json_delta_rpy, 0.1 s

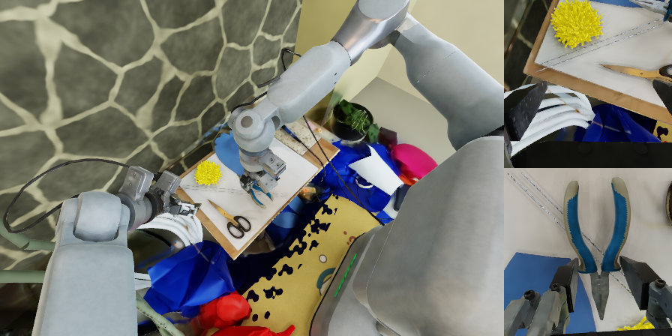R 427 -24 51, 0 0 -100, 17 98 0, 43. L 543 145 135, 9 -55 -83, -98 -17 0, 100. Camera 228 259 763, 30 -41 -86, -81 -59 0

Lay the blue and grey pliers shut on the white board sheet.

{"right": {"position": {"x": 0.1, "y": 2.7, "z": -5.3}, "grip": 0.00}, "left": {"grip": 1.00}}
